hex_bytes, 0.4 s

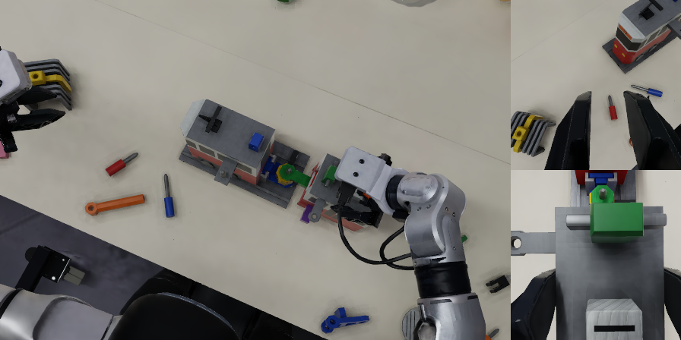R 136 828 186, -53 81 25, 42 -1 91, 68. L -266 691 266, 65 68 34, 47 -1 -88, 24. Camera 946, 0 97 25, 100 0 0

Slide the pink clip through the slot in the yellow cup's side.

8067FD7FB8087ED7F500B8017DB7EF86476B806A2B
